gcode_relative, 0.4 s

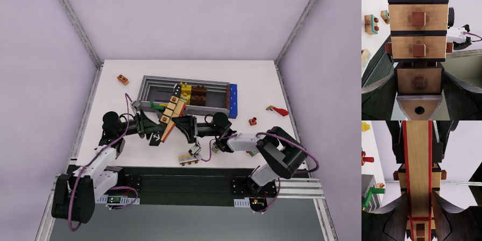R 215 52 217, -6 100 4, -15 -5 99, 31. L 179 107 215, 24 -97 -3, -15 -6 99, 63. Camera -168 6 935, 48 2 -88, 2 -100 -2

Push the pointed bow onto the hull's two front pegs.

T1 G91 G1 X-12.0 Y2.2 Z-6.6 A0.1 B1.6 C2.1 S0.0
T2 G91 G1 X1.9 Y-0.2 Z1.3 A-0.1 B-0.2 C0.6 S22.0
